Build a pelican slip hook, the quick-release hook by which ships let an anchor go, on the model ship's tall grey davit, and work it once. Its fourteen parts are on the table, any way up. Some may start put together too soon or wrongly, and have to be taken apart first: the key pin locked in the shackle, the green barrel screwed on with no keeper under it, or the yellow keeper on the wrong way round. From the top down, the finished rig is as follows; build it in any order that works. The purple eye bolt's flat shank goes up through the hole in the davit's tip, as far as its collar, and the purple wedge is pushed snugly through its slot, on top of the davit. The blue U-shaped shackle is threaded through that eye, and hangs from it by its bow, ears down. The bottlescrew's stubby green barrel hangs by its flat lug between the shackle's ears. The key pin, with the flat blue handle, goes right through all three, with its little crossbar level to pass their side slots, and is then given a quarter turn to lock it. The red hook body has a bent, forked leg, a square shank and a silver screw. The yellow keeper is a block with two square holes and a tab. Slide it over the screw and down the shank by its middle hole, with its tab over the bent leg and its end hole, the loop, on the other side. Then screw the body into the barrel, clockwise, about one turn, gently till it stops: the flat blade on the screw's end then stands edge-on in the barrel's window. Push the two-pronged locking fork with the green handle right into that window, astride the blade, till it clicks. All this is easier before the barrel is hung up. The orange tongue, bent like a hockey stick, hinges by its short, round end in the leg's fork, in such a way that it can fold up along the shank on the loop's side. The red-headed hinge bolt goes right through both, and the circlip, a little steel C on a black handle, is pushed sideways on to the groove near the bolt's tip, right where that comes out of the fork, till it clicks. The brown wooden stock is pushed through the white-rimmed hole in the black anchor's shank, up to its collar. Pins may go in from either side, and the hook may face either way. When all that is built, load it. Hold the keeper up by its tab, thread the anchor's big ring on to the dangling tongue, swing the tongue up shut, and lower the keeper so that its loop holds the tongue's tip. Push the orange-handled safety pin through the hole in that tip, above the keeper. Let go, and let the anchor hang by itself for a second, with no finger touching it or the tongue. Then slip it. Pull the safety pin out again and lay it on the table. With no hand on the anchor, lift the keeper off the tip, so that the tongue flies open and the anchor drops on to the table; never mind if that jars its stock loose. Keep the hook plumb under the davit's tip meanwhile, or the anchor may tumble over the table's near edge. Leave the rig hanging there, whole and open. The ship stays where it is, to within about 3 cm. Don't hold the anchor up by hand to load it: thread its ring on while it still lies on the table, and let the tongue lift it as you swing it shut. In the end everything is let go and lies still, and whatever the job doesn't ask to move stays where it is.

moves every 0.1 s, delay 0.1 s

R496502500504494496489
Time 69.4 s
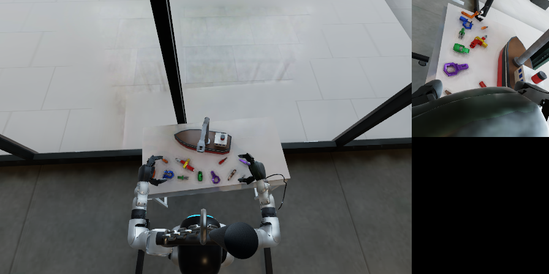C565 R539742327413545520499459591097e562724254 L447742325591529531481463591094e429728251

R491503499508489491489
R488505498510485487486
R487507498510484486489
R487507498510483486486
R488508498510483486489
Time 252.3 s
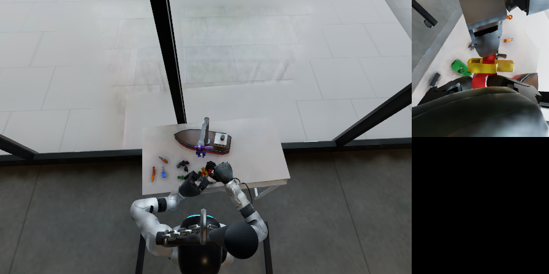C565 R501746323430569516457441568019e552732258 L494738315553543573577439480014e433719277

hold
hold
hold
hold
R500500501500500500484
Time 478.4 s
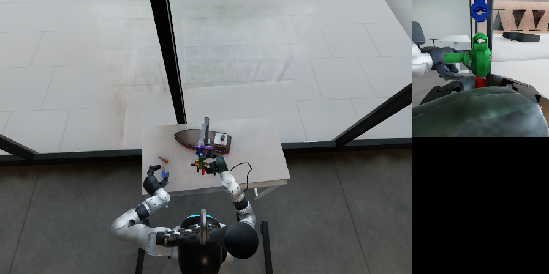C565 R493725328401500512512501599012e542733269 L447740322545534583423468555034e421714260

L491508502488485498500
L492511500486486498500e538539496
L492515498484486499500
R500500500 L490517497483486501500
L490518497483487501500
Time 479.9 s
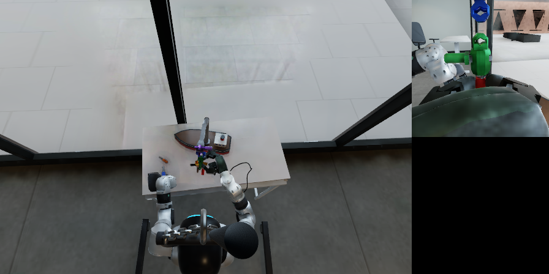C565 R492725328401500511511501599012e542733269 L441763322512581558401505513035e455734270

L503505504498501502500e510499504
L499503504499501504500
L498503504498501503500
L501503505
L502499505
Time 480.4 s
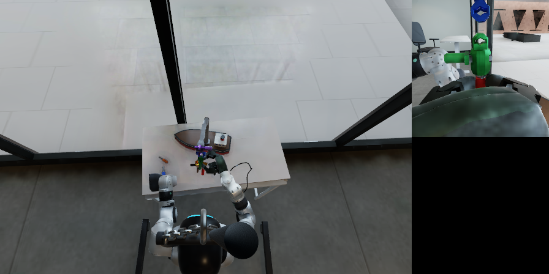C565 R492725328401500511511501599012e542733269 L442767322512583554401507511035e457734271

L501497504501502503500e505499502
L502495504501502503500
L500494504501502504500
L501494504502503503500
L502495504502503503500
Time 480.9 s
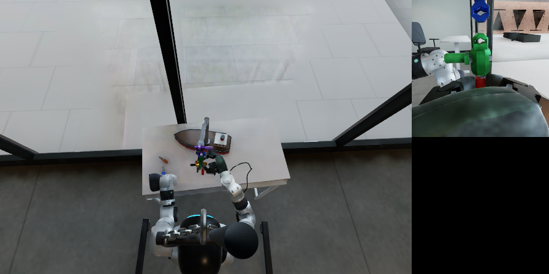C565 R492725328401500511511501599012e542733269 L441767322511584554401507510035e458733272

L502495504502503502500
L500497502
L501498501
hold
hold
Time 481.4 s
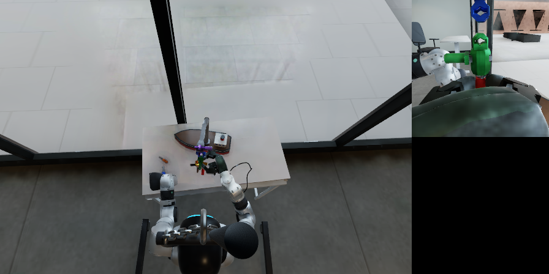C565 R492725328401500511511501599012e542733269 L442766323511583555401505513035e458733272

hold
hold
L500506501
L501510502
L501513502
L500512502
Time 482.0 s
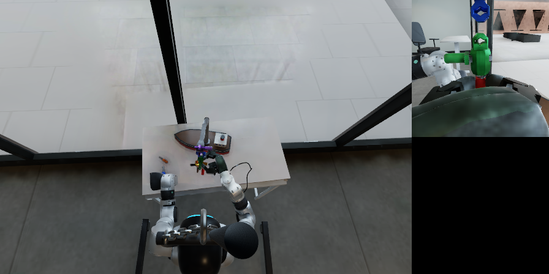C565 R492725328401500511511501599012e542733269 L442768324512583555401505513035e458733272

L499508501
L499506501
L499505502
L499505501500499501489
L499504501500499501489
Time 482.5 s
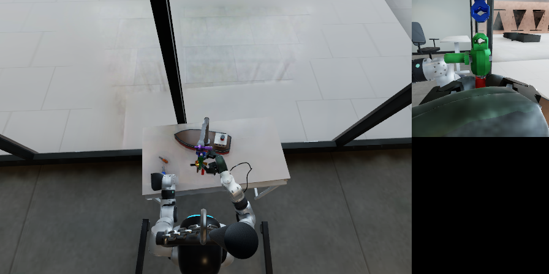C565 R492725328401500511511501599012e542733269 L442771324511583554401505513034e458733272

L499503501500500501483
L499504501500500500487
L499503501501500500475
L499501501501500500480
L499501501500500501486e505500501
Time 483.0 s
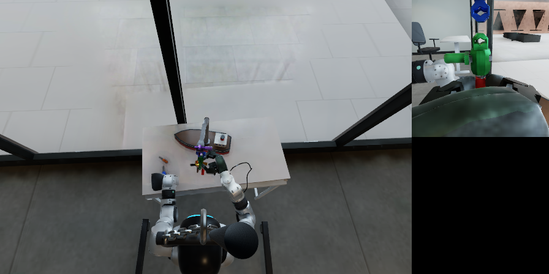C565 R492725328401500511511501599012e542733269 L442773324511583555401505513018e458733272

L498501500499500501487e505500501
L497500499499499501488
L498501499499499500488
hold
hold
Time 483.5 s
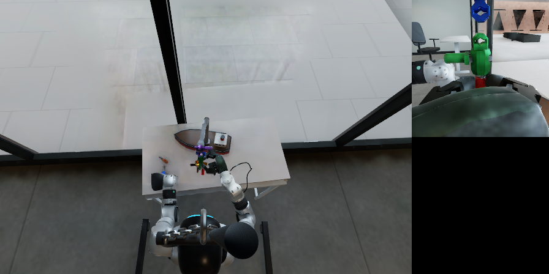C565 R492725328401500511511501599012e542733269 L442773324510583555401504513016e459733272

hold
hold
L500485500
L500470500
L495457508501508500490
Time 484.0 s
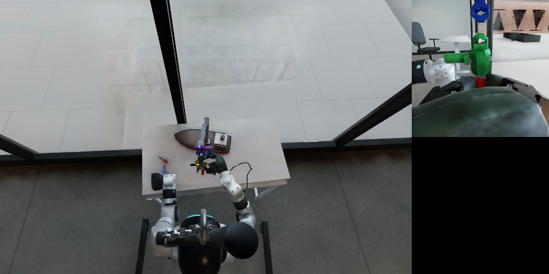C565 R492725328401500511511501599012e542733269 L442769324511584554401505513016e456732274

L490454515502516500490
L491459518501522500490
L505468519499526494490
L503472517498525495490
L500474515499523497490
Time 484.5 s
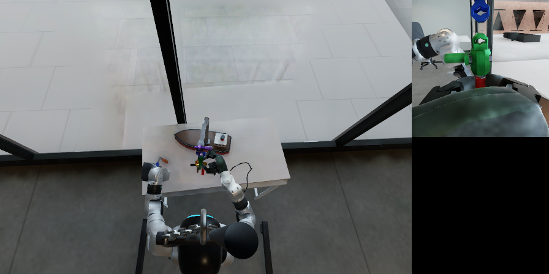C565 R492725328401500511511501599012e542733269 L436752331522583552407501537016e441724278

L500476513499522497490
L499474514500522498490
L503475513500522497490
L500474512501521499490
L504476511501522499490
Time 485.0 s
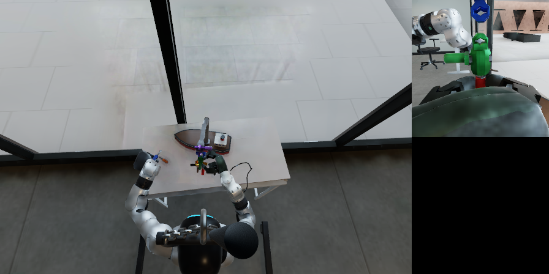C565 R492725328401500511511501599012e542733269 L435740337541583538426505568016e429706281

L506475510501522499490e490467499
L505473509502521499490
L506475507501521499490
L510475506502522499490
L511471506503522499490
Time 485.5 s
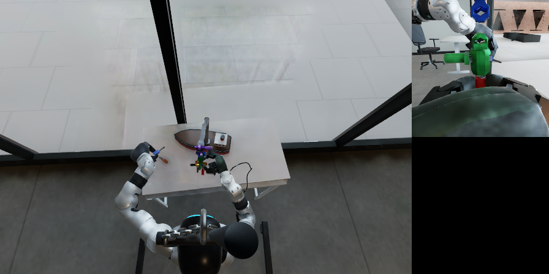C565 R492725328401500511511501599012e542733269 L438730340552582522453507588016e425693280

L514470505503522499490
L515469505503521499490
L518469503503521499490
L519469502504521498490
L522468500504521498490
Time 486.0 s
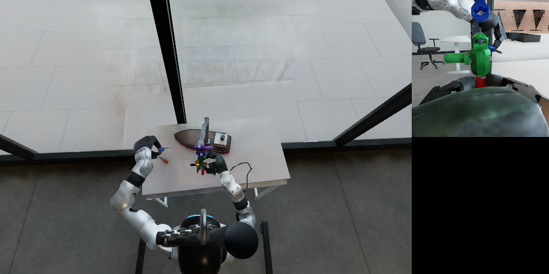C565 R492725328401500511511501599012e542733269 L446720340558582503485508599016e425687280

L525468498504521498490
L528467497504521498490
L530468496504521498490
L532469495504520498490
L531472494504517498490
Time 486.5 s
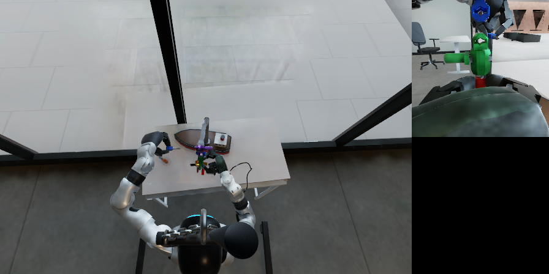C565 R492725328401500511511501599012e542733269 L458710338557581484517507598016e427683281

L527475495504514498490
L517481498504508497490
L515484499504505497490
L515485499504503497490
L517485499504502497490
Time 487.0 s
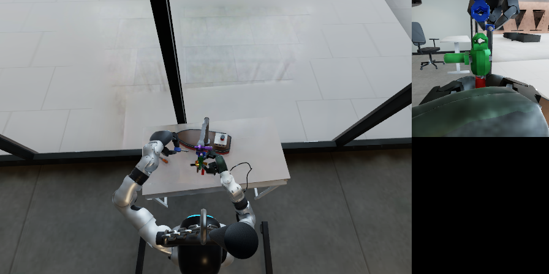C565 R492725328401500511511501599012e542733269 L466707335554581477530507595016e429682283

L514485499504501497490
L512485500504501497490
L511485500504501496490
L511486501504501496490
L511486501504501496490
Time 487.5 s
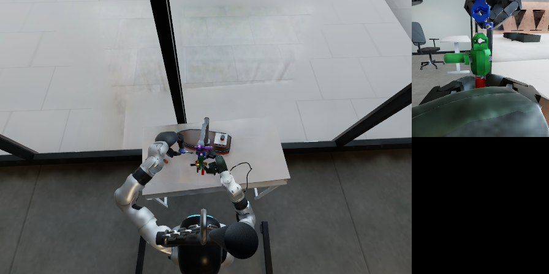C565 R492725328401500511511501599012e542733269 L471706334553581475532508594016e430681284

L510486501504501497490
L507486502504500496490
L504487503504500496490
L504487503504500496490
L503487503504500497490
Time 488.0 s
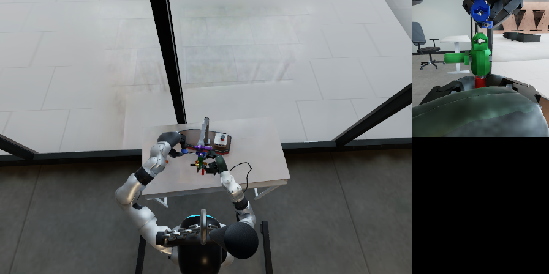C565 R492725328401500511511501599012e542733269 L473705333553581474534508594016e431681284

L503487503504500497490
L501490503503500497490
L501494502
L501497501
hold
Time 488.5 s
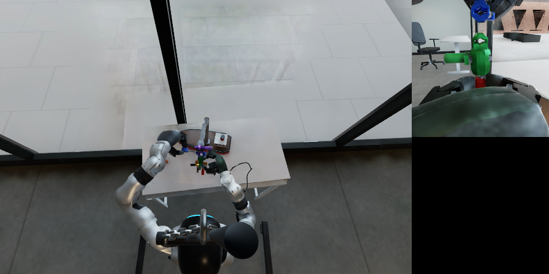C565 R492725328401500511511501599012e541733269 L474702334555580477534503594016e431680284

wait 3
R503495502502506498492
R505491503504512496492
R504492502504510497492
R504496502503505498492
R503500502
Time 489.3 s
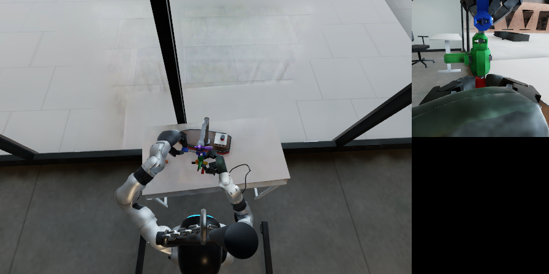C565 R493723328402502520520497598012e540734269 L474702334556580477534503594016e431680284

R502500501
R502500501
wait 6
R500499500
R500497500
R499495500
R498493499
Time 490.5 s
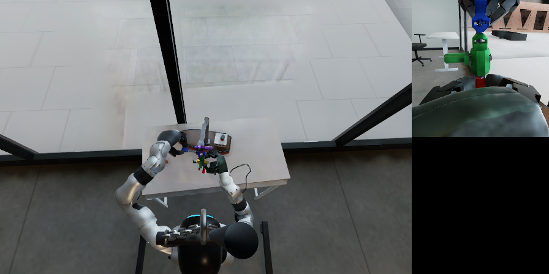C565 R494722329402503521521496598012e540733270 L474702334556580477534503594016e431680284

R498492499
R498491499
R498493498
R498493498
R498493499
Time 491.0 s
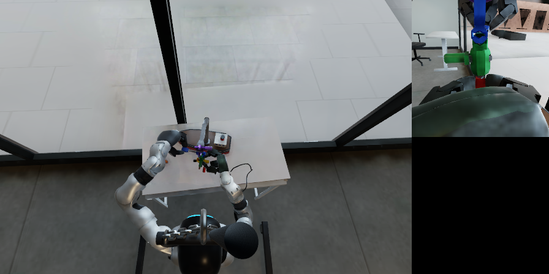C565 R494719329402503522522496598012e539733271 L474702334556580477534503594016e431680284

R498494499
R498496499499503500492
R498497498499506501492
R498498498499504500492
R498499499
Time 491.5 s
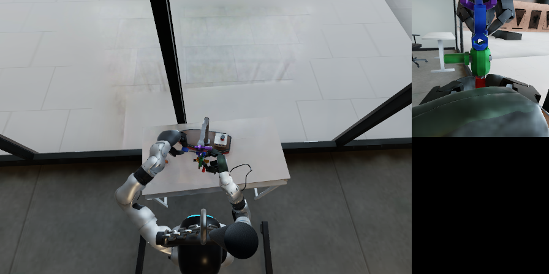C565 R493717328403502526526496597012e537733272 L474702334556580477534503594016e431680284

hold
hold
R498499499
R498500499
hold
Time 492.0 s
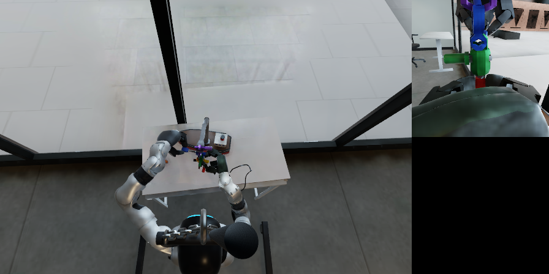C565 R494717328404504526526496596012e536733273 L474702334556580477534503594016e431680284

hold
hold
R499499499
R499499498
R500500498
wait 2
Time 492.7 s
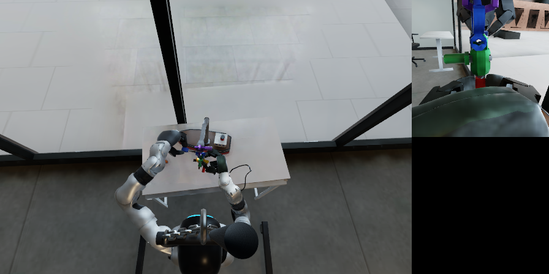C565 R494717328404504526526496596012e536733273 L474702334556580477534503594016e431681284

hold
hold
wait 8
L499501496503497499490
L498502492505495497490
L499502489506494496490
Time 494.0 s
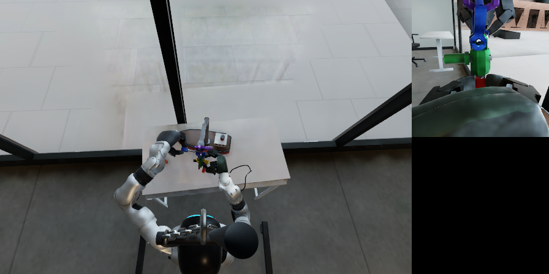C565 R494718328404504526526496596012e536733272 L473703334557580480532501595016e430681284

L502501489506496496490
L502500492504497498490
L504499495
L507499498
L506499499
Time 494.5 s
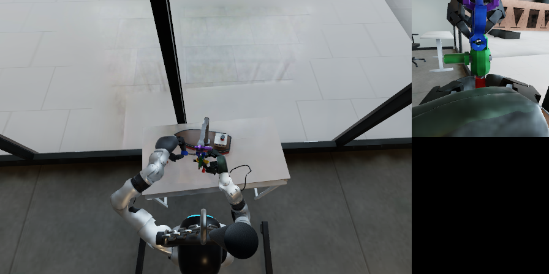C565 R494718328404504526526496596012e536733272 L473704330561579488526495596016e427682281

L505499499
L502498500
L502498500
L502498500
L502498500
hold
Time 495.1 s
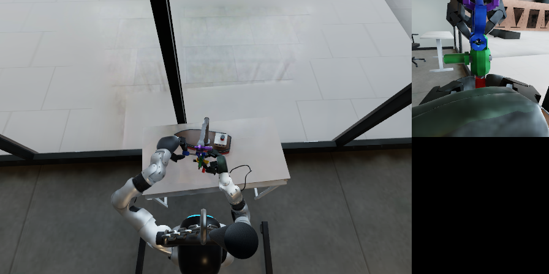C565 R494718328404504526526496596012e536733272 L474703330561579488526495596016e428682281

hold
hold
L502500499
L504500499
L505500499
L506500499
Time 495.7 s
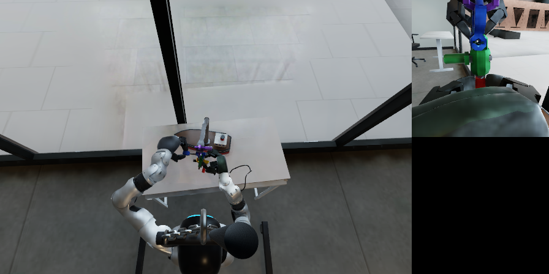C565 R494718328404504526526496596012e536733272 L476703330560579488526494596016e428682282

L505499499506501499490
L505499498512501498490
L506499497510502498490
L506500497505501499490
L507500498495502500490
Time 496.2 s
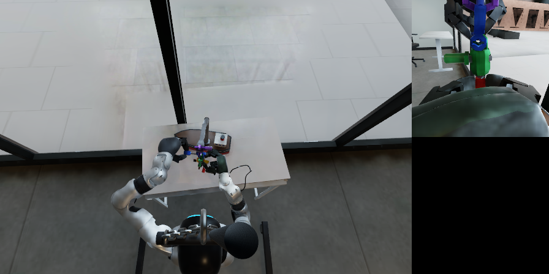C565 R494717328404504527527496596012e536733272 L476703330561579498524484596015e428683282

L507501498487503501490
L506502498482503502490
L507502498481503502490
L506502498487502501490
L507503497493503500490
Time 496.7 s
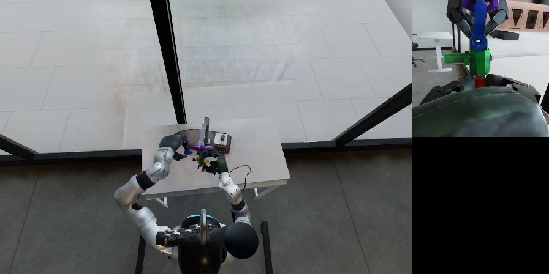C565 R494717328404503527527496596012e536733272 L477702330560578483523504597015e430681284

L508502497504503499490
L509501496512503498490
L510500495517503497490
Re505498501 L511499495518503497490
Re506498501 L511499495511504498490
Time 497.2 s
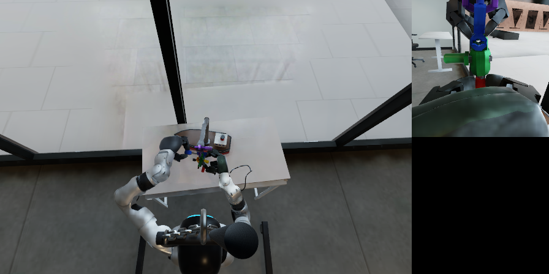C565 R494717328404504527527496596012e536733272 L477703331560580497521487597015e429682283

L512499495505505498490
R500500500 L500500500500500500490
R500500500
L502501499
L503501499
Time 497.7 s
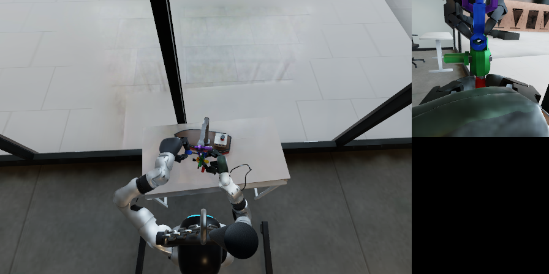C565 R494717328404503527527496596012e538733273 L477703331561580501520483596015e428683283

L504501498
L500501499
L497501499
L496501499
R500500501500499499492 L496502500496502502490
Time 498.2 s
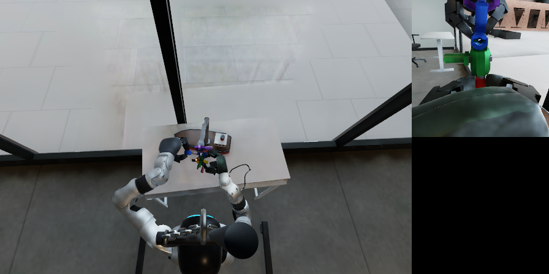C565 R493718328403504526526497597012e538732273 L477703330561579500522484596015e428683282

R500500501499497499492 L495503500491502504490
R499501500498495499492 L493503500488502506490
R498501500497495499492 L492504501487502506490
R499501500498497499492 L496504500491501504490
L499503500496500502490
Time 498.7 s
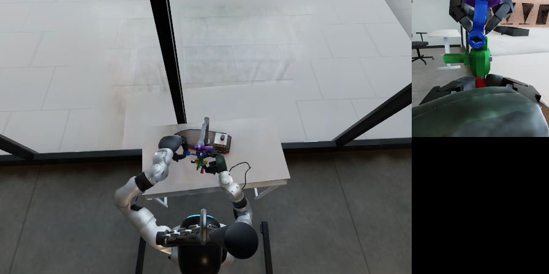C565 R492718327402506520520499598012e539731274 L475703330556582487526497597015e429680283

R502499501 L500502500
R501498501
R501498501
R501498501
R501498501
hold
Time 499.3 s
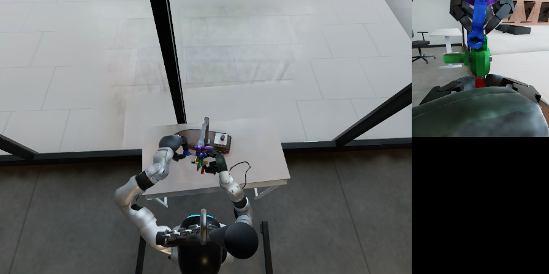C565 R493718327402507519519500598012e539731274 L475703330555582485526500596015e430680283

hold
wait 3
R500500501 L496500501
R501500502 L494500502
L494500502
L497500502
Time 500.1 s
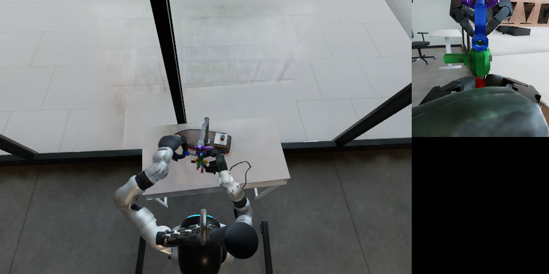C565 R493718328402506519519499598012e539731275 L475703330555582485527500596015e430680283

L499500502
hold
hold
hold
hold
